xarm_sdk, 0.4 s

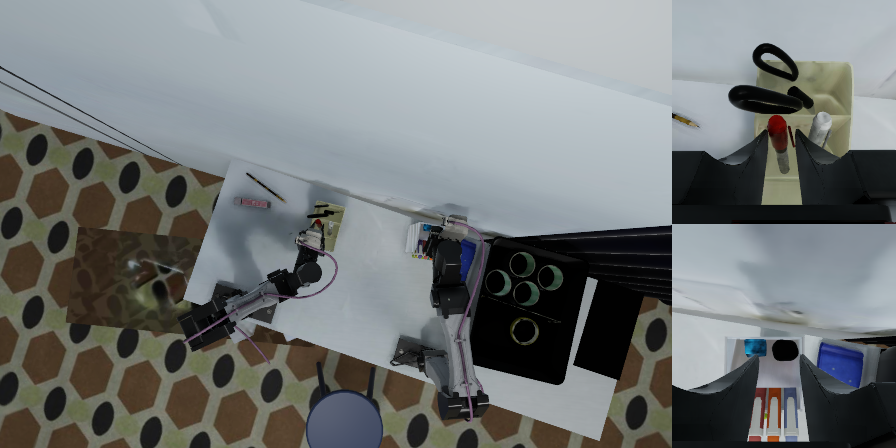R 379 -193 226, 77 10 -63, 13 -99 0, 38. L 306 144 119, 96 2 -26, 4 -100 6, 25. Camera 251 63 1471, 6 2 -100, 28 -96 -1
right.set_servo_cartesian([379.4, -192.8, 226.2, 179.7, -51.2, 7.6])
right.set_gripper_position(366)
left.set_servo_cartesian([306.3, 144.2, 119.0, 168.1, -74.5, 13.7])
left.set_gripper_position(242)

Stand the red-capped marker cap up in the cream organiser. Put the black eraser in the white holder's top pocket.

right.set_servo_cartesian([376.8, -192.4, 227.4, 179.7, -50.7, 7.6])
right.set_gripper_position(349)
left.set_servo_cartesian([303.4, 144.7, 119.2, 169.0, -74.3, 12.5])
left.set_gripper_position(235)
